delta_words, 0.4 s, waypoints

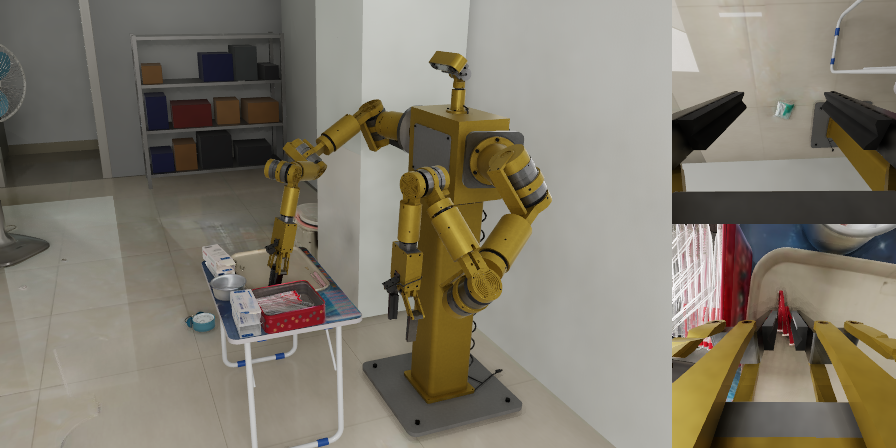R -200 850 1731, -19 97 -14, -51 3 86, 17. L 159 743 1270, -3 100 1, -32 -2 95, 91. Camera 866, 0 34 94, 100 0 0

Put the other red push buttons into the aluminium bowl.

R left 1 up 7 away 1 cw 1 close 5 L right 0
